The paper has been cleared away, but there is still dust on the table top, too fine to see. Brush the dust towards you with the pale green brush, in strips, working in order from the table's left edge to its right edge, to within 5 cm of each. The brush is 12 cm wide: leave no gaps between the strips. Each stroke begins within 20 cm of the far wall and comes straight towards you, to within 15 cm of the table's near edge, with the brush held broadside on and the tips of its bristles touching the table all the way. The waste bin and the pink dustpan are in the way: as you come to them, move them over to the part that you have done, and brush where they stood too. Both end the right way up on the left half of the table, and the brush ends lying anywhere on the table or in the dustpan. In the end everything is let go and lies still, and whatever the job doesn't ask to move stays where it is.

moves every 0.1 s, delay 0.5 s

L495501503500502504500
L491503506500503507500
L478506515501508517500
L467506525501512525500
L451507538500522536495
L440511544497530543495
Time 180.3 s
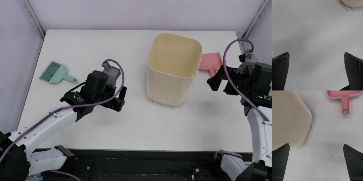C560 R580690370481553583595530503096 L472706362541568561587491451097

L430516546492539547493
L426520545487546547500
L425519543482552542494
L425518543477556537500
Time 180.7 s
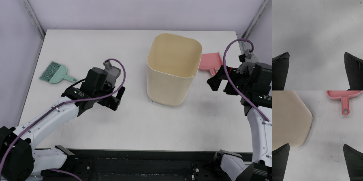C560 R580690370481553583595530503096 L466709367533575558585503447096

L427517541474558529495
L430518538471559522500
L441516527472554514500
L452514519473548508500
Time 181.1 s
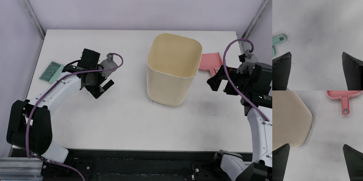C560 R580690370481553583595530503096 L446714383512589545560529426089

L469509505478538503500
L481505498482529500500
L492503489486520499500
L498501488490513498500
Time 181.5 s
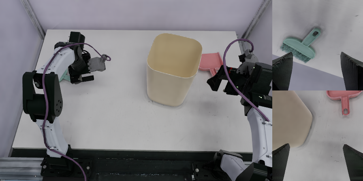C560 R580690370481553583595530503096 L422720402500598522512522403084

L501501488492507498500
L501501490494504498500
L501501491495503498500
L501501492495502498500
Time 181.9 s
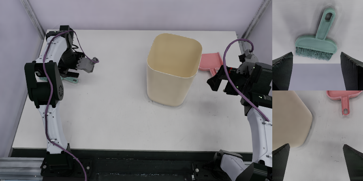C560 R580690370481553583595530503096 L411723409498600506479506402084

L501501493496501498500
L501501495497501498500
L500501496
L500501498
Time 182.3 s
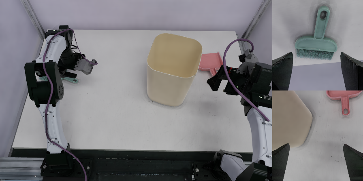C560 R580690370481553583595530503096 L411723408498600503472502404084

hold
hold
hold
L500506501501499500490
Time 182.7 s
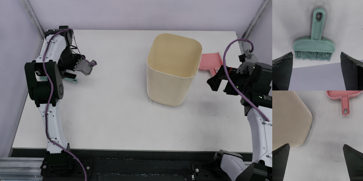C560 R580690370481553583595530503096 L411723407499600499470499404084

L500512501501499500490
L500524501501498500478
L499536501500497500485
L499536502501497500486
L499532504502497500495
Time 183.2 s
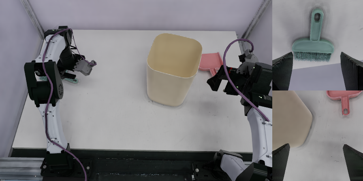C560 R580690370481553583595530503096 L411723406500600498470498405082

L499523504502497500500
L499515505503497501500
L499513504503497501500
L499515502502497501500
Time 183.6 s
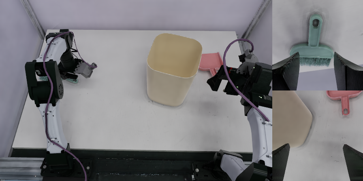C560 R580690370481553583595530503096 L411729405500600497470497405059

L500515500
L500515501
L499512500
L499508500
